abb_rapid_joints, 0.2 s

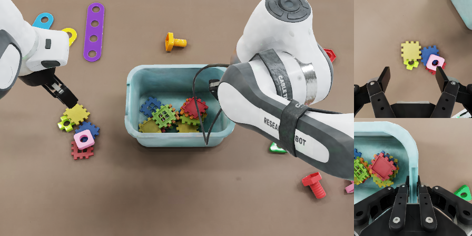R joints 15 9 12 -117 5 129 22, 507 -110 100, -1 12 -99, 6 -99 -12, 14. L joints -8 -6 -8 -131 -9 126 32, 489 284 126, 1 -11 -99, -63 -77 8, 77. Camera 150 0 856, 38 2 -93, 6 -100 1
T_ROB_R: MoveAbsJ [15.4,8.6,12.5,-117.4,5.3,128.6,22.2], vmax, fine, tool0;
T_ROB_R: g_MoveTo 14.0;
T_ROB_L: MoveAbsJ [-7.8,-6.4,-7.9,-131.2,-8.8,126.0,31.7], vmax, fine, tool0;
T_ROB_L: g_MoveTo 77.5;

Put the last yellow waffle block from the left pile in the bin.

T_ROB_R: g_MoveTo 0.0;
T_ROB_L: MoveAbsJ [-8.5,-2.6,-10.3,-134.1,-0.2,132.2,23.8], vmax, fine, tool0;
T_ROB_L: g_MoveTo 77.6;
